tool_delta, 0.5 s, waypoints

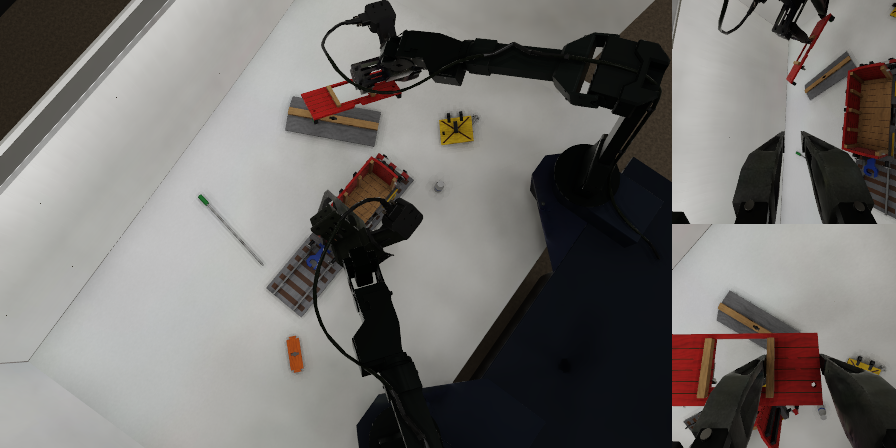R 82 1103 521, -16 97 19, 94 9 34, 58. L -7 962 246, -26 54 80, 58 75 -32, 18. Camera 1280, 0 98 21, 100 0 0

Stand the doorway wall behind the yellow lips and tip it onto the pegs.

R452388443516486468459 L494476528493483535499
